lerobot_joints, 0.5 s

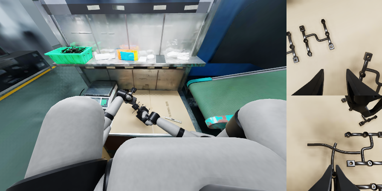R joints -2 16 -53 -102 -6 40 5, 465 110 57, 62 46 -63, 74 -61 28, 5. L joints -7 26 -16 -106 18 64 -8, 564 161 82, 49 -21 -85, -41 -91 -2, 29. Torso joints 687. Base. Camera 65 60 661, 71 1 -71, 0 -100 -1
{"right_j1.pos": -1.6, "right_j2.pos": 15.7, "right_j3.pos": -53.0, "right_j4.pos": -101.9, "right_j5.pos": -6.5, "right_j6.pos": 39.9, "right_j7.pos": 4.6, "right_grip.pos": 5, "left_j1.pos": -7.3, "left_j2.pos": 25.7, "left_j3.pos": -16.5, "left_j4.pos": -105.5, "left_j5.pos": 17.6, "left_j6.pos": 64.1, "left_j7.pos": -8.3, "left_grip.pos": 32, "t1.pos": 687.4, "forward.pos": 0.0, "left.pos": 0.0, "turn_left.pos": 0.0}

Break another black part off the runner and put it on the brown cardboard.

{"right_j1.pos": 4.1, "right_j2.pos": 13.6, "right_j3.pos": -54.1, "right_j4.pos": -103.3, "right_j5.pos": -16.3, "right_j6.pos": 41.6, "right_j7.pos": 7.2, "right_grip.pos": 0, "left_j1.pos": -10.0, "left_j2.pos": 31.3, "left_j3.pos": -21.6, "left_j4.pos": -110.0, "left_j5.pos": 18.4, "left_j6.pos": 66.7, "left_j7.pos": -13.4, "left_grip.pos": 33, "t1.pos": 687.4, "forward.pos": 0.0, "left.pos": 0.0, "turn_left.pos": 0.0}
